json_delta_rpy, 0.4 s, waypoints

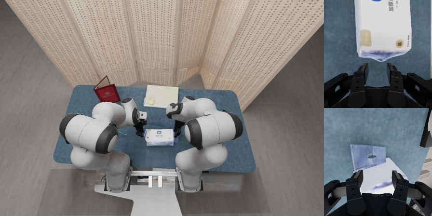R 246 -155 86, -39 23 -89, -91 0 41, 52. L 244 96 86, -32 -23 -92, -95 4 32, 34. Camera -189 -33 1264, 48 -2 -88, 0 -100 2

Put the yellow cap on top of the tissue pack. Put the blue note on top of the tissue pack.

{"right": {"position": {"x": 98.3, "y": 86.8, "z": 57.3}, "rotation": {"roll": 5.1, "pitch": -6.5, "yaw": 5.5}, "grip": 0.80}, "left": {"position": {"x": 33.0, "y": 161.4, "z": -6.2}, "rotation": {"roll": -18.5, "pitch": -12.0, "yaw": -15.8}}}
